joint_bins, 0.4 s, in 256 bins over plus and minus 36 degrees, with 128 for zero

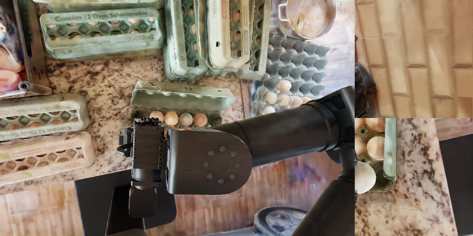R joints 92 -125 -77 -147 15 16 83, 238 -109 126, -1 0 -100, 20 98 -1, 38. L joints -3 11 29 -147 -4 70 -52, 488 322 287, 92 -30 -25, -31 -95 -1, 95. Camera 307 -89 694, -7 -22 -97, -14 -96 23

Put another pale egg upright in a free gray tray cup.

128 128 128 128 128 128 128 82 128 128 128 128 128 128 128 255
